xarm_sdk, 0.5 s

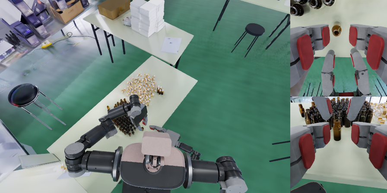R 321 28 60, 43 85 -31, 88 -47 -3, 47. L 346 80 70, -9 -14 -99, 82 -57 0, 44. Camera -89 38 1300, 51 3 -86, 8 -100 1
right.set_servo_cartesian([321.5, 27.8, 59.9, -174.5, -71.9, 57.0])
right.set_gripper_position(379)
left.set_servo_cartesian([345.6, 80.0, 69.6, 180.0, 9.4, 55.3])
left.set_gripper_position(353)

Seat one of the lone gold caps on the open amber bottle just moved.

right.set_servo_cartesian([330.2, 41.4, 51.5, -174.3, -71.3, 56.8])
right.set_gripper_position(375)
left.set_servo_cartesian([384.9, 78.1, 87.1, 174.0, 2.5, 27.9])
left.set_gripper_position(355)
